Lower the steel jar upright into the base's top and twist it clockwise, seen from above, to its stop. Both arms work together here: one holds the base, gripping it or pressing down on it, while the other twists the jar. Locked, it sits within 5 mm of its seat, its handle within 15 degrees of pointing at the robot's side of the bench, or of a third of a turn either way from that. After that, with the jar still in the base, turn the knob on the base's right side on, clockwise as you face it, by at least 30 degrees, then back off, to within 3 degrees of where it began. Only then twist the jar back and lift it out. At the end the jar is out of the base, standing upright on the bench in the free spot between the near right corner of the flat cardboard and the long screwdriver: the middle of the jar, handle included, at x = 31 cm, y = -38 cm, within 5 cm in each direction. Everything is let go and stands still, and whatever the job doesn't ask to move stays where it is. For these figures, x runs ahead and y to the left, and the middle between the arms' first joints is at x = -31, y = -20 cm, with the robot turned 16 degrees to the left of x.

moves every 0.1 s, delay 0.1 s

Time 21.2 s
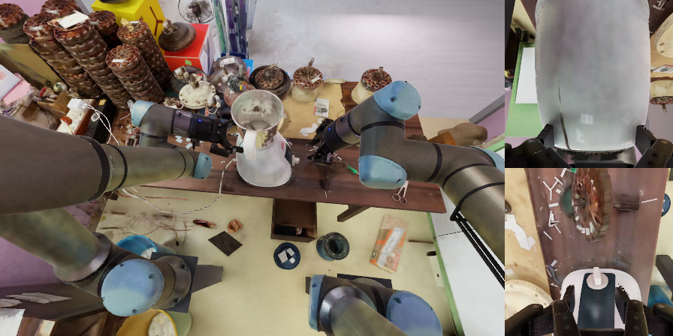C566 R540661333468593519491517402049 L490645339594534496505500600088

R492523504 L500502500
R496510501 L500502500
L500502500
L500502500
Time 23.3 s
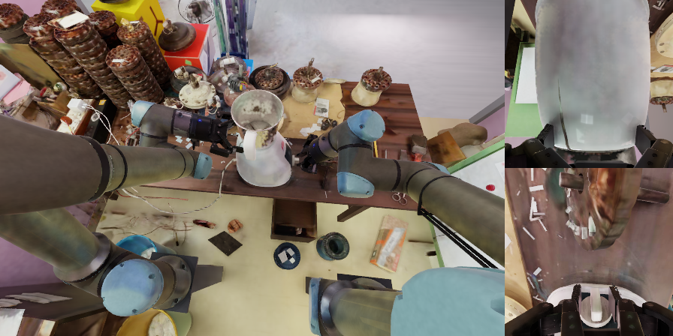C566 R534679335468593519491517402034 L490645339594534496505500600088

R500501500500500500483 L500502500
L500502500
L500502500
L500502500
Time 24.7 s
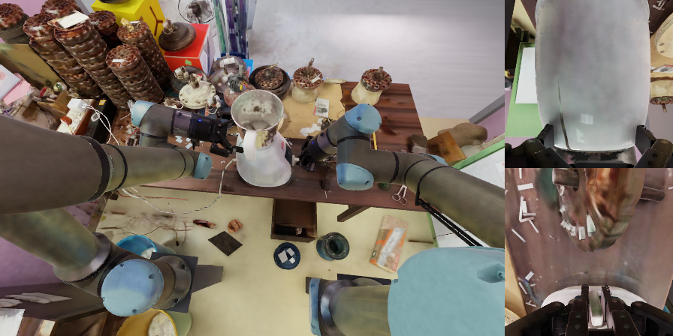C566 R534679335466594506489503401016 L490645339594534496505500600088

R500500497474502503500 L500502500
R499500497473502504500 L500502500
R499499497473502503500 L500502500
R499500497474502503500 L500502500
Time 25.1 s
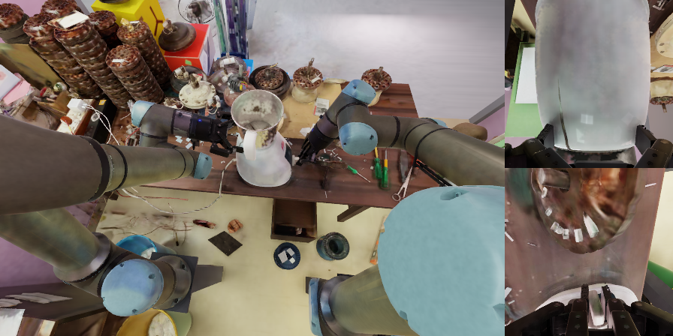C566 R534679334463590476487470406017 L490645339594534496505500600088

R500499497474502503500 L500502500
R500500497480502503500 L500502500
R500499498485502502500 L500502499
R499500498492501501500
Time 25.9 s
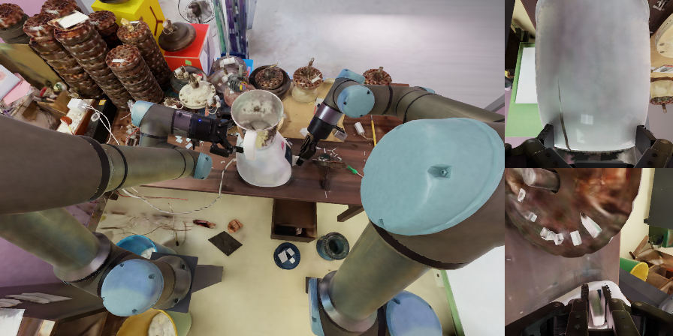C566 R534679333459578452487443419017 L490645339594534496505500600088

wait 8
R500500500505500500500
R501500500509500499500
R501500501518499498500
R501500503523498497500
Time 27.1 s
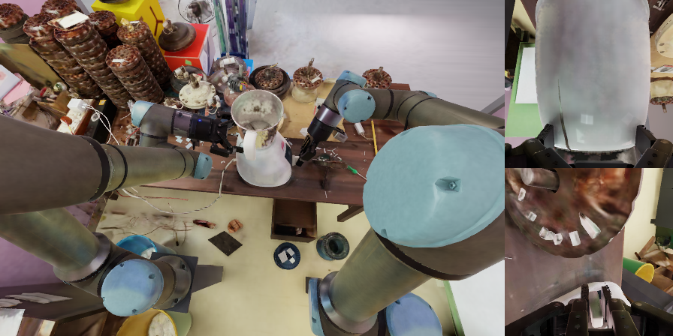C566 R534679333460581457486449415017 L490645339594534496505500600088

R501500503529497497500
R500499504532497496500
R501499503534497496500
R501498504534497496500
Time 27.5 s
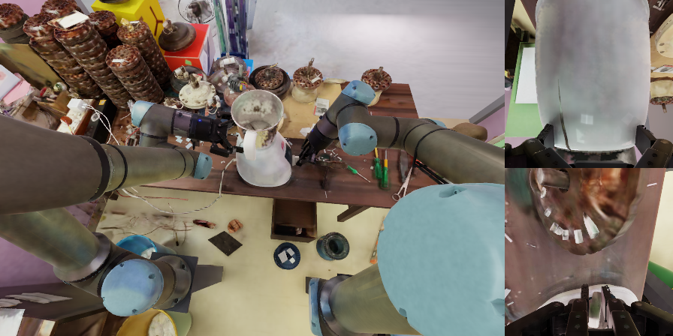C566 R534680335465593493488489401017 L490645339594534496505500600088

R501498503533497496500
R500498503531498496500
R500498502525498497500
R500499502519499498500
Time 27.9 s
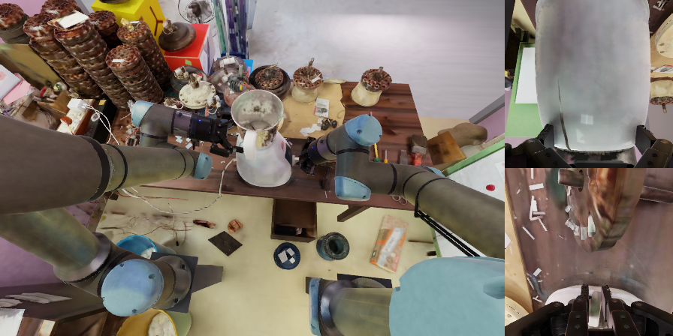C566 R534679336469591525492524403017 L490645339594534496505500600088

R500499501510499499500
R500500500504500500500
hold
hold
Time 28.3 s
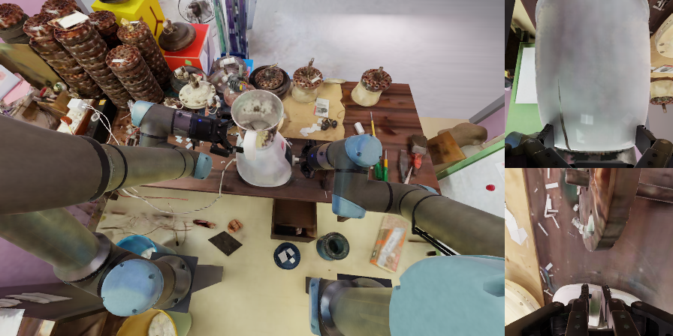C566 R534679336469588536493536407017 L490645339594534496505500600088

hold
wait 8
R500500500500500500519 L500502500
R500500500500500500519 L500503500
R505486497496500500519 L500503500
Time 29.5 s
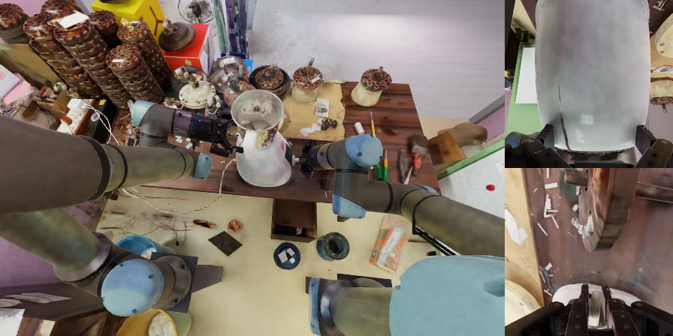C566 R534679336469588536493536407029 L490645339594534496505500600088

R509472494492501501506 L500502500
R515450492488503501500
R515442491485505501500
R510432495486513500500
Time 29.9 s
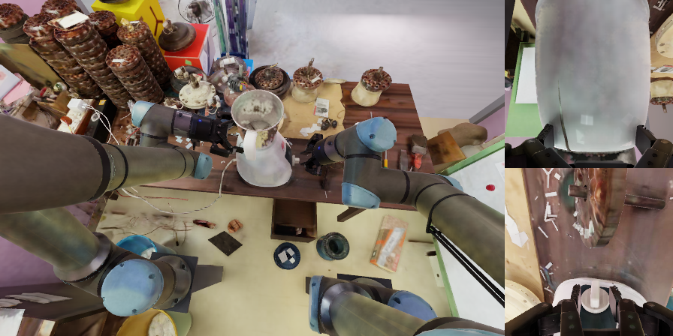C566 R538665333469592525490522403035 L490645339594534496505500600088

R503431499488519499500 L500502500
R496431503490526497500 L500502500
R494432505491527496500
R492431505491529496500
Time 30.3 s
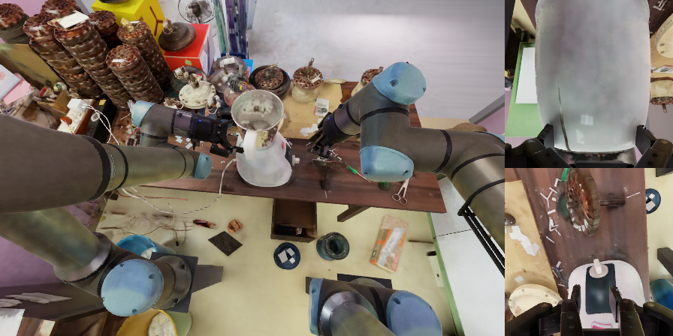C566 R538640333478596518462509408035 L490645339594534496505500600088

R492431505491529496500
R489432505491530496500
R487433506491530496500
R474442505492530495500
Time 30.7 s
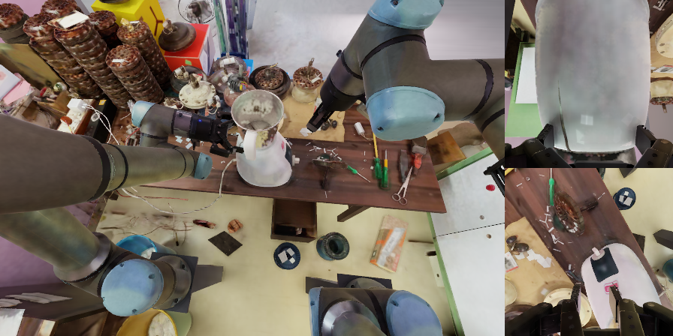C566 R534615334489598514431502427035 L490645339594534496505500600088

R462449505492530495500
R444470505494527494500
R437484505496524494500
R431499504497520494500
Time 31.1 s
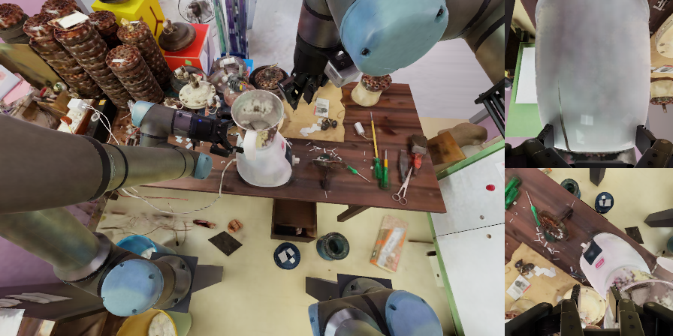C566 R517602336500600507411503455035 L490645339594534496505500600088

R432501504497519495500
R432503504498518495500
R433503504498518495500
R443503503498515495500
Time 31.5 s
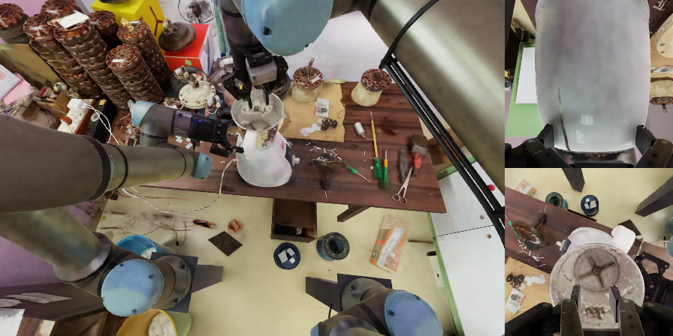C566 R492602336508600504403508478035 L490645339594534496505500600088

R453502503498512497500
R474501502499507498500
R488501502
hold
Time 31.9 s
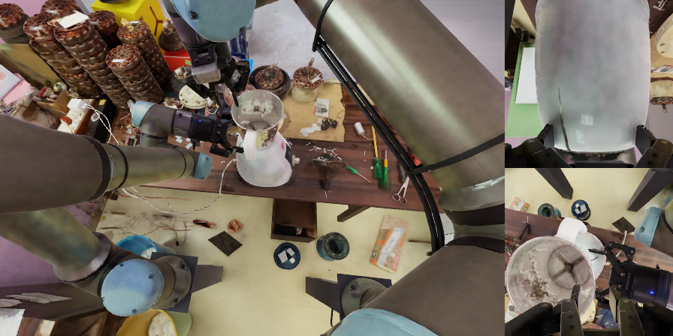C566 R480602337511599501401511488035 L490645339594534496505500600088

hold
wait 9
R501512499
R502524499
R503533498
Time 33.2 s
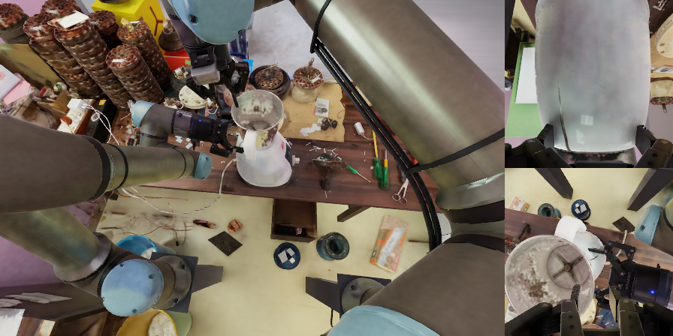C566 R480607337511599501401511488035 L490645339594534496505500600088

R504531499
R505530499
R505529500
R503517500500500500465
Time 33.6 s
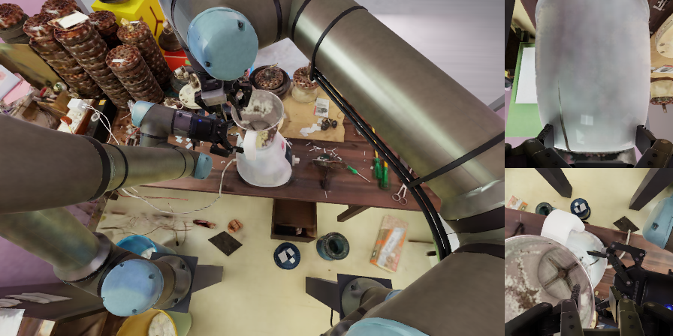C566 R481618337511599501401511488035 L490645339594534496505500600088

R502507500500500500465
R501499500501500500466
R501499499500500500481
R499499499500499501495
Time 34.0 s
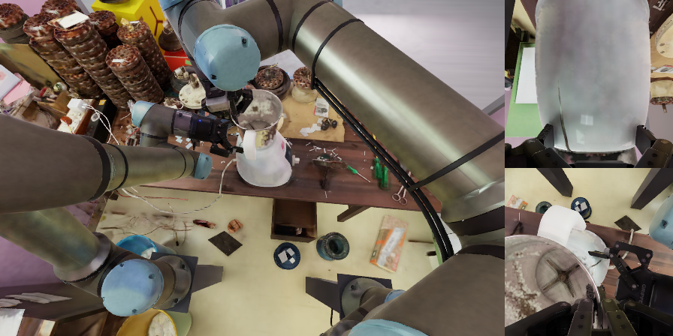C566 R482620337511599501401512488006 L490645339594534496505500600088

R499499499500499500495
R499500500500500500495
hold
hold
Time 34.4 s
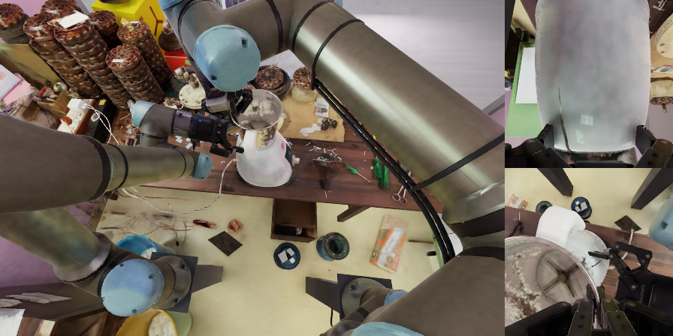C566 R482620337512599501401512488006 L490645339594534496505500600088

hold
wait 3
R500500497500495501495
R500500495500491501495
R501501491500484501495
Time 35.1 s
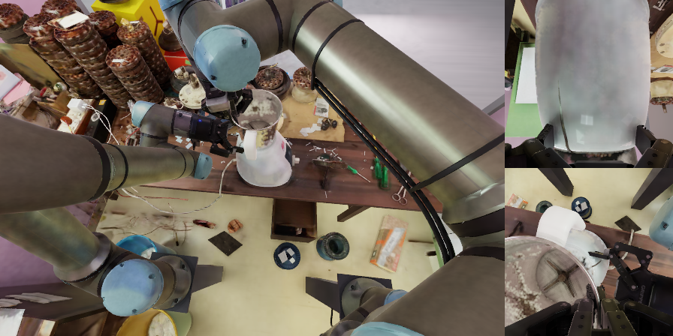C566 R482620336511599502402511483006 L490645339594534496505500600088

R501500490500482500495
R503500488500479500495
R503500488500479500495
R504500487500477500495
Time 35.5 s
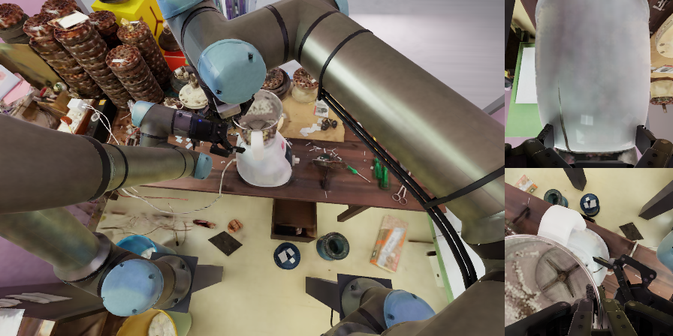C566 R483620333510599505409511460006 L490645339594534496505500600088

R505500488500477500495
R506500489500478500494
R506500490500480500494
R506500492499483500495
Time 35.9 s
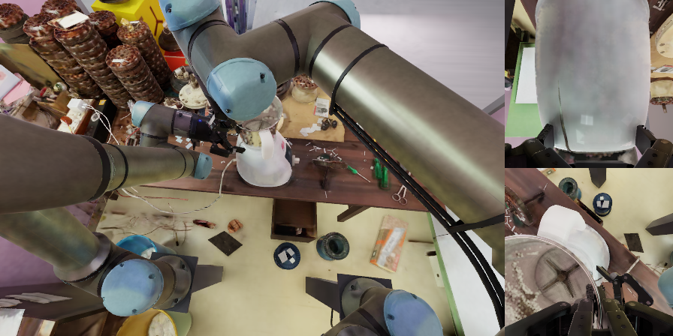C566 R485620329509599507424512436006 L490645339594534496505500600088

R505499493499486500495
R503500496500492500495
R501500498500497500495
hold
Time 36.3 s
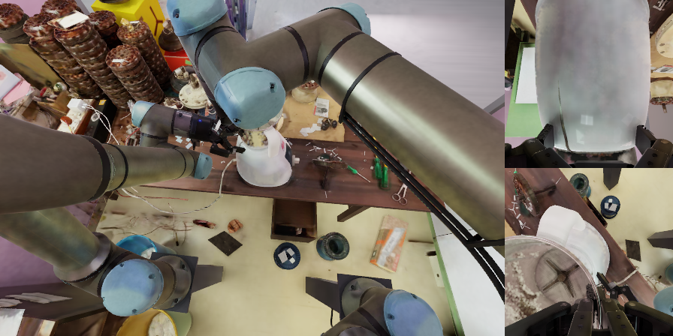C566 R487620328508599508432512427006 L490645339594534496505500600088

hold
hold
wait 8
R500491499
R500481500
